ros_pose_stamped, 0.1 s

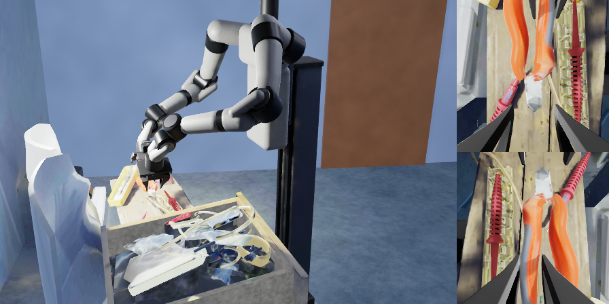R 444 -49 118, 2 66 -75, 100 -4 0, 22. L 462 65 139, -2 -39 -92, -100 3 1, 42. Base. Camera 822 1617 831, -35 -87 -34, -93 37 0
right_pose: {position: {x: 0.4437, y: -0.0490, z: 0.1181}, orientation: {x: -0.673, y: -0.650, z: -0.253, w: 0.245}}
right_gripper: {position: 0.0220}
left_pose: {position: {x: 0.4617, y: 0.0655, z: 0.1392}, orientation: {x: 0.683, y: -0.704, z: 0.136, w: 0.144}}
left_gripper: {position: 0.0422}
base: {forward: 0.0000, left: 0.0000, turn_left: 0.000}

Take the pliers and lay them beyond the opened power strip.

right_pose: {position: {x: 0.4436, y: -0.0491, z: 0.1180}, orientation: {x: -0.674, y: -0.649, z: -0.253, w: 0.245}}
right_gripper: {position: 0.0000}
left_pose: {position: {x: 0.4598, y: 0.0630, z: 0.1333}, orientation: {x: 0.683, y: -0.703, z: 0.134, w: 0.145}}
left_gripper: {position: 0.0436}
base: {forward: -0.0001, left: 0.0000, turn_left: 0.000}
